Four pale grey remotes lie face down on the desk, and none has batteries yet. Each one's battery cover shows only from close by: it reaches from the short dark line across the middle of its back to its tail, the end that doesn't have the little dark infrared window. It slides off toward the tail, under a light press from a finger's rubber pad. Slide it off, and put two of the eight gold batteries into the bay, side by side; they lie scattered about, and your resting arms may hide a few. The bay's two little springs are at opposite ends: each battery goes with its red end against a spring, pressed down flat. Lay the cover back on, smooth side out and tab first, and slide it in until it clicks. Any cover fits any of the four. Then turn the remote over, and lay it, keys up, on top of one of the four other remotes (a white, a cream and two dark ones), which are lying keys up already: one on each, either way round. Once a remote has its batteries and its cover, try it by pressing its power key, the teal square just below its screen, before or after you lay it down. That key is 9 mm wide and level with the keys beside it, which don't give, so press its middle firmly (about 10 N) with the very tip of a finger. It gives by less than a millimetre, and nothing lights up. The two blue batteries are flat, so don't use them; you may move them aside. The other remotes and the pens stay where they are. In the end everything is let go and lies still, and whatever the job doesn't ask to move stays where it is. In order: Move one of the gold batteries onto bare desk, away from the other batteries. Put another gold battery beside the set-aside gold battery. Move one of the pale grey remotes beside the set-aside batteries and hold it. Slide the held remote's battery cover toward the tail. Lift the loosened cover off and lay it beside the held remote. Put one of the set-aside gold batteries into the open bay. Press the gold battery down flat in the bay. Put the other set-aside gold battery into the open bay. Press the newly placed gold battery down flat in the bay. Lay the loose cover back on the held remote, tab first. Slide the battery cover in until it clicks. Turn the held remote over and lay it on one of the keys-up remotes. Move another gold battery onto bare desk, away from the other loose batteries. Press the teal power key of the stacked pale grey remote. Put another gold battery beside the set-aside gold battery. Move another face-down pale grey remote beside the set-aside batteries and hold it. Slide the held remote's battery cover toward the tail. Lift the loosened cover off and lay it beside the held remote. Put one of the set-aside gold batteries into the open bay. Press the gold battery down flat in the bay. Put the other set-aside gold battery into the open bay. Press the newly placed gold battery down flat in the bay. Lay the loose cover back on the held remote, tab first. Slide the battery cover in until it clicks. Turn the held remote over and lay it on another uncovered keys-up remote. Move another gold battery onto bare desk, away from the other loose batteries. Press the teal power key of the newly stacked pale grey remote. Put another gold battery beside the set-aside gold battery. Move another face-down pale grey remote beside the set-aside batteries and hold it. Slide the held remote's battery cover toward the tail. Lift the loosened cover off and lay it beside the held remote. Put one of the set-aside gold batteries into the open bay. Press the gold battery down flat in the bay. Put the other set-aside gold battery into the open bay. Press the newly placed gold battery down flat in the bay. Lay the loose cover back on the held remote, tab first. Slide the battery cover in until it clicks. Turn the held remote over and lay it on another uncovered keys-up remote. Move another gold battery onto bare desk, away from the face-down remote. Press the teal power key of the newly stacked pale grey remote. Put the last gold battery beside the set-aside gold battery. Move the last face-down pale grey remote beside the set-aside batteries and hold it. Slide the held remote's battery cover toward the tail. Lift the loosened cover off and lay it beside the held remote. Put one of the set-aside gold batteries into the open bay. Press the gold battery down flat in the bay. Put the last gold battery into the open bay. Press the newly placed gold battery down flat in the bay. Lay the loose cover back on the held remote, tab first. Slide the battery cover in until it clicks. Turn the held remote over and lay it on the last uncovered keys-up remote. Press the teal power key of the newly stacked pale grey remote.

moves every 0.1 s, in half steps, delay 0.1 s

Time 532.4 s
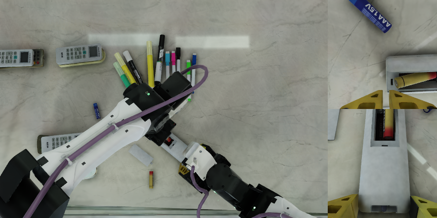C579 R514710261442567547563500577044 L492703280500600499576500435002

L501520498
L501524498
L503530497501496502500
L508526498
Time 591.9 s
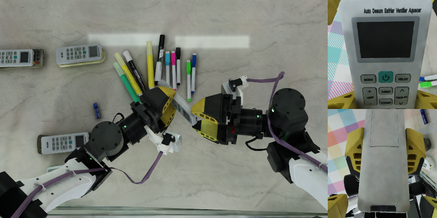C579 R514670280402514510511594468065 L506675294576513563510594469044

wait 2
R511504493494498500500
R521508486489496499500
R543508474482494501500
R560510460475492500500
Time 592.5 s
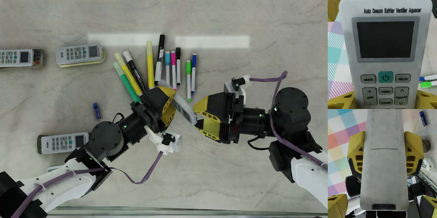C579 R516670281402515512510594467065 L506675294576513563510594469044

R567506449475492500500 L492516492491500506490
R567508439475492500500 L483534484481498515490
R555508432477490500500 L463550468467494525490
R545504433480490501500 L444560452457490534490
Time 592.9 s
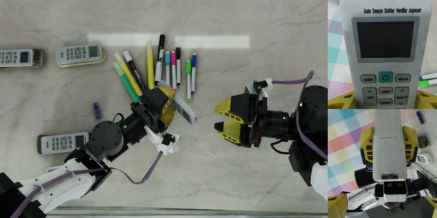C579 R527667279402515514509592462065 L505676293576516563508594466044

R533498436484490502500 L425562441449486536490
R526488440489490505500 L415570435444482539490
R520484443489490507500 L412576430442480540490
R517482446489490507500 L409578427440478538490
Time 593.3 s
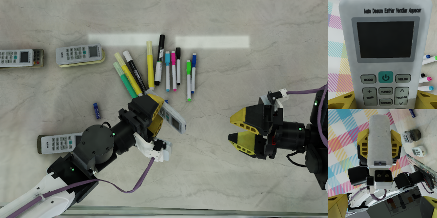C579 R534667273402517513510590459065 L497675287571532563500589455044

R516480450494490508500 L405578421440478538490
R513478453496492509500 L403574420440478538490
R511484462499492511500 L400566418440476538490
R508486469501492510500 L400554418440474538490
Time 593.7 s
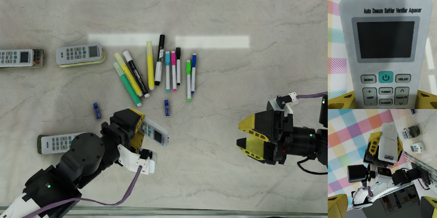C579 R537664270402518513512592463065 L486679278560553560494578437044

R506486482506494509500 L395542416440472538490
R503484487511494510500 L390536411440470538490
R500486485507496511500 L379540401436466541490
R499486490501496510500 L371542393431464543490
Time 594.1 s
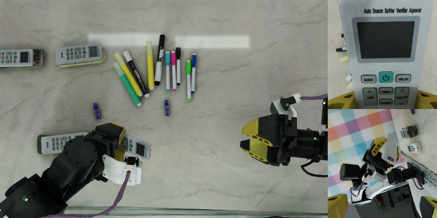C579 R539664269402518512514594470065 L475680269546572551491561421044

R497486488493498512500 L360546383425462546490
R496486491491498513500 L350548378423458547490
R495486489489498513500 L348556376421456547490
R495486489489498513500 L352560375423456545490
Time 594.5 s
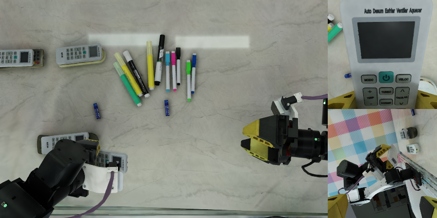C579 R539664269402518512514595474065 L459684258525590534498536407044

R497490490488498511500 L371560393431460538490
R498492492489500507500 L391562408438468533490
R498494494493500504500 L420560424448480524490
R499496496 L440558429454490520490
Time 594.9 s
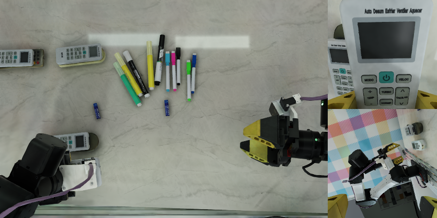C579 R539663268402514511510595471065 L443690252508598518516517403044

R499498496 L461544436462498514490
L473532443470502510490
L478522448475502508490
L481520449477502506490
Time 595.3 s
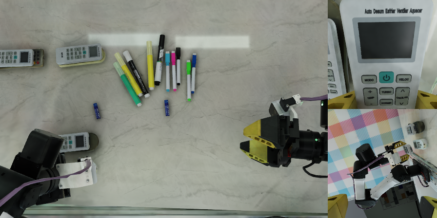C579 R539662268401513511509595469065 L439695250503600510518509402044

L481518451477502506490
L483518451477500506490
L483516451477500506490
L485516450477500506490
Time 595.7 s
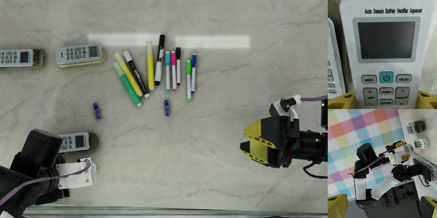C579 R539662268401513511509594468065 L438695250502600509518508402044

R500504500 L486514454479500506490
L487510458481500505490
L489506464483500505490
L493502473486500504490
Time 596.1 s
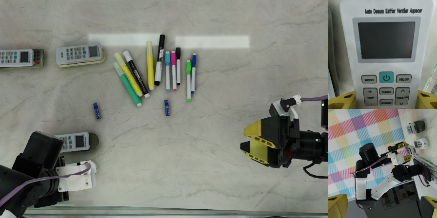C579 R539662268401513511509594468065 L437697247501600504518504402044

L495500481492500502490
L499500488
L501500496
hold
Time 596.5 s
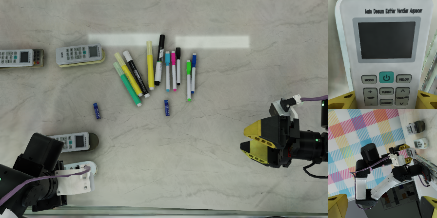C579 R539662268401513511509594469065 L436697244499600499518499402044

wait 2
L500502508
L499506513
L500512523501500502490
L498518533
L500522541
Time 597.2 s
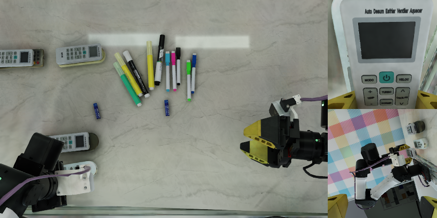C579 R539662268401513511509595469065 L436698244499600497518498402044

L500524548510502499490
L501524545512504499490
L500526539510504499490
L498526533508504500490
